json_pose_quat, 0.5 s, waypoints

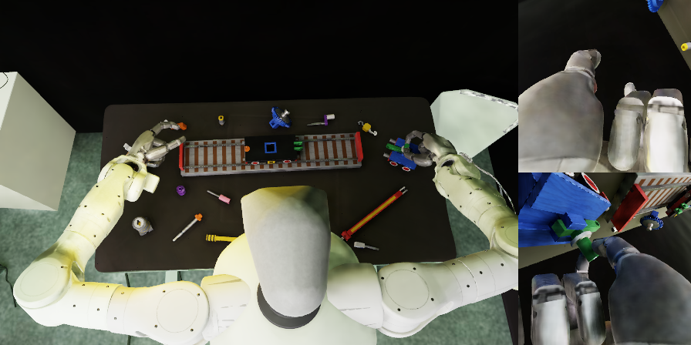R 464 -439 103, 33 55 -76, -86 51 -1, 12, tips -28 -86 195, -25 -103 195, -15 -76 100, 4 -80 92, 22 -87 79. L 490 268 246, 28 -93 -23, 78 36 -51, 54, tips -39 74 198, -39 139 197, -12 79 97, 5 80 91, 24 86 80. Camera 3 52 1301, 32 -1 -95, -7 -100 -1
{"right": {"position": [0.464, -0.439, 0.103], "rotation": [0.301, -0.466, 0.815, 0.168], "gripper": 0.012, "thumb": [-0.028, -0.086, 0.195], "index": [-0.025, -0.103, 0.195], "middle": [-0.015, -0.076, 0.100], "ring": [0.004, -0.080, 0.092], "little": [0.022, -0.087, 0.079]}, "left": {"position": [0.490, 0.268, 0.246], "rotation": [0.377, 0.280, 0.732, -0.494], "gripper": 0.054, "thumb": [-0.039, 0.074, 0.198], "index": [-0.039, 0.139, 0.197], "middle": [-0.012, 0.079, 0.097], "ring": [0.005, 0.080, 0.091], "little": [0.024, 0.086, 0.080]}}

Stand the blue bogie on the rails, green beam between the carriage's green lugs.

{"right": {"position": [0.465, -0.430, 0.130], "rotation": [0.297, -0.483, 0.805, 0.175], "gripper": 0.000, "index": [-0.026, -0.104, 0.195]}, "left": {"position": [0.487, 0.265, 0.251], "rotation": [0.374, 0.331, 0.719, -0.484], "gripper": 0.053, "index": [-0.039, 0.139, 0.198]}}
